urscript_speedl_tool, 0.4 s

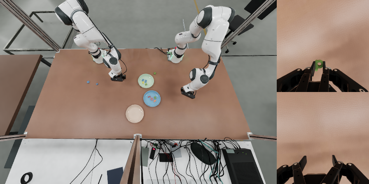R -227 972 505, -3 100 1, -100 -3 7, 74. L 500 978 327, -1 100 0, -88 -1 48, 24. Camera 1051, -1 94 33, 100 1 0

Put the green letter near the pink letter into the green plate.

speedl(in_tool([0.002, 0.146, 0.000, -0.01, 0.00, -0.16]), a=5) # right
rq_move(42) # right
speedl(in_tool([0.002, 0.139, -0.008, 0.00, -0.01, 0.16]), a=5) # left
rq_move(255) # left
